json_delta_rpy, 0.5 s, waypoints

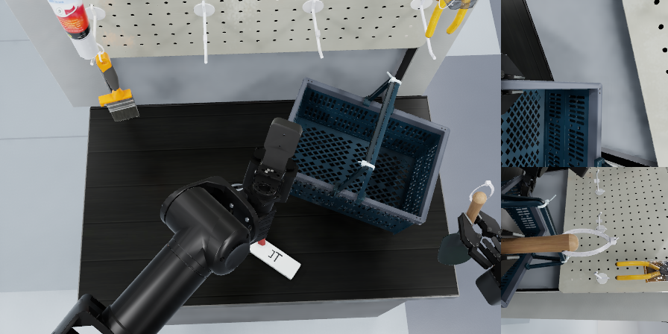R 359 -361 330, 92 37 -8, 37 -93 0, 16. L 555 -99 195, 74 -28 -62, -39 -92 -4, 11. Camera 147 -12 1186, 35 -2 -94, -7 -100 0

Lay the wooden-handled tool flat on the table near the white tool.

{"right": {"position": {"x": 0.2, "y": 0.0, "z": 0.0}, "rotation": {"roll": -0.1, "pitch": 0.2, "yaw": 0.0}, "grip": 0.00}, "left": {"position": {"x": 6.2, "y": -18.1, "z": -30.0}, "rotation": {"roll": -1.5, "pitch": 1.7, "yaw": 0.5}, "grip": 0.00}}
